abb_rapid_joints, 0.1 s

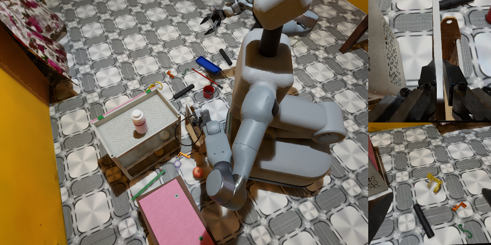R joints -134 51 111 123 52 -32 -51, 302 -449 534, 77 31 -57, 39 -92 2, 101. L joints 7 -17 83 -134 -52 15 -19, 264 55 291, 39 -60 -71, -84 -54 0, 9. Camera 208 707 1366, 9 -49 -87, -98 -18 0
T_ROB_R: MoveAbsJ [-133.9,51.3,110.7,123.1,52.4,-32.2,-50.7], vmax, fine, tool0;
T_ROB_R: g_MoveTo 101.4;
T_ROB_L: MoveAbsJ [7.5,-17.2,82.8,-134.4,-52.5,14.5,-19.4], vmax, fine, tool0;
T_ROB_L: g_MoveTo 9.0;

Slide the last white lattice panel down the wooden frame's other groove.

T_ROB_L: MoveAbsJ [7.9,-17.7,83.1,-133.6,-52.1,13.8,-19.6], vmax, fine, tool0;
T_ROB_L: g_MoveTo 0.0;
